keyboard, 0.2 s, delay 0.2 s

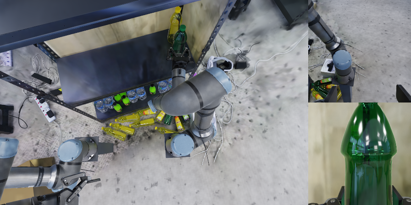R 144 820 576, 4 -1 100, 100 0 -4, 66. L -163 539 -147, 77 64 7, 14 -6 -99, 87. Camera 1677, 0 97 26, 100 0 0

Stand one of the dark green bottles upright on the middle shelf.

R> f5 w12 x40
